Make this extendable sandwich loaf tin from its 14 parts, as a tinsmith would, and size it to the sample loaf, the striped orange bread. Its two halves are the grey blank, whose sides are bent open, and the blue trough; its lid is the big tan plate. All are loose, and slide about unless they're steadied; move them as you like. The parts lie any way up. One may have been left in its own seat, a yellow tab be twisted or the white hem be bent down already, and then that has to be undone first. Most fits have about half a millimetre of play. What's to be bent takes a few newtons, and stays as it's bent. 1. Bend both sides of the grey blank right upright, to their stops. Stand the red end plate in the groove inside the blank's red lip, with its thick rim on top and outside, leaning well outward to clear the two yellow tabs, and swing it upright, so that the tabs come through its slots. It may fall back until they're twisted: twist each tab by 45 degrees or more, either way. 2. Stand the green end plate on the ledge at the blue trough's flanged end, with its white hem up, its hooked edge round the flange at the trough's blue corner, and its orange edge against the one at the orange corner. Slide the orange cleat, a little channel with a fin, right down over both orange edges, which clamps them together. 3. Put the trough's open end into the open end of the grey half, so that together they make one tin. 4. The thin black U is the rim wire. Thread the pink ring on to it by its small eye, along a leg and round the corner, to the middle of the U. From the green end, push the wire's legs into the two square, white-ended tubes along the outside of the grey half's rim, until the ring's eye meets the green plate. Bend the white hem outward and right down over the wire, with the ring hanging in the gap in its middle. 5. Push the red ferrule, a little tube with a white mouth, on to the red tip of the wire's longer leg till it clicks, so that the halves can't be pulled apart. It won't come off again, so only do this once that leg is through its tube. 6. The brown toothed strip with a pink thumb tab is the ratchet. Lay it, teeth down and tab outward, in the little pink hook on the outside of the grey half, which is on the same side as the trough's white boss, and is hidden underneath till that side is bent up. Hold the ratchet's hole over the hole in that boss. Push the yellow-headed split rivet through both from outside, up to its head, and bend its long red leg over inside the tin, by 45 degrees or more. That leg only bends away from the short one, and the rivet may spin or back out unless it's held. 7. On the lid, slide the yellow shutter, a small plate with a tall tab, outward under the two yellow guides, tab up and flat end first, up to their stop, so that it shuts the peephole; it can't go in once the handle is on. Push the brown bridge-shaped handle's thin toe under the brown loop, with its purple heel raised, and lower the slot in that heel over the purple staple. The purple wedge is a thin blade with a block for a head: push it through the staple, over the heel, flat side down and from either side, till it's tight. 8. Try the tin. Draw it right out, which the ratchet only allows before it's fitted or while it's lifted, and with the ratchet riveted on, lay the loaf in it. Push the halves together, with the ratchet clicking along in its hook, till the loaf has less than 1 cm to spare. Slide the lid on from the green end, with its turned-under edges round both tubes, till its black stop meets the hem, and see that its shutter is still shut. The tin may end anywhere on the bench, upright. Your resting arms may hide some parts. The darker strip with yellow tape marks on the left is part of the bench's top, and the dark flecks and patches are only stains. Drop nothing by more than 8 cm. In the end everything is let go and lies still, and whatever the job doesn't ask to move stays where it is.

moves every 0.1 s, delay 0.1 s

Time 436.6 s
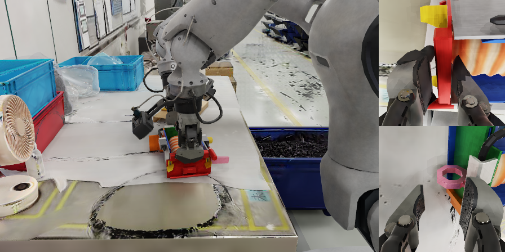C522 R491589463512586451518450415036e542497533 L499589417501600501480499598014e550480374

hold
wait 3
R498488506
R496477513
R494474523502504502500
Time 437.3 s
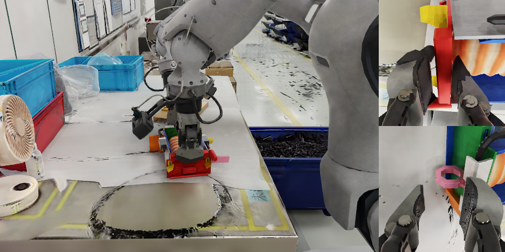C522 R492585465514586451518449416036e544495535 L499589417501600501480499598014e550480374

R495479530504507504500
R498489537506509505500
R499496541507510505500 Le501496506
R500500539506509504500 Le501496507
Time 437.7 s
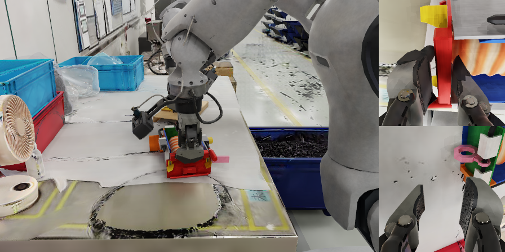C522 R491579477503590456511456411036e550489542 L499589417501600502480498598014e550480374

R500500539507509503500 L501499500
R500500540509510502500 L502497501
R500499538509509502500 L503496501499501500490
R500499538509508501500 L504490501500502500490
